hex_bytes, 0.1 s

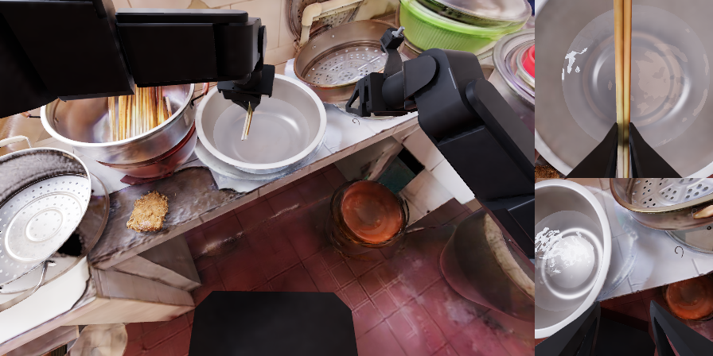R 195 353 378, -30 82 49, 95 21 22, 49. L -36 375 404, 2 98 20, 99 0 -12, 10. Base. Camera 520, 0 86 50, 100 0 0

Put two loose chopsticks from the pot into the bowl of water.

8008008008008008008097DA80B8848057F37F8ECB800800800
